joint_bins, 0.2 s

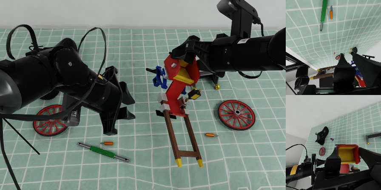R joints 22 88 -74 39 30 -1, 400 -58 232, 58 56 -59, 18 -79 -58, 72. L joints -26 88 -65 -27 45 -98, 313 79 157, 25 -48 -84, 96 3 27, 29. Camera 12 52 577, 63 -1 -77, -1 -100 1

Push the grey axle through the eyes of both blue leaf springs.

128 128 128 128 128 128 81 125 133 130 148 137 126 65
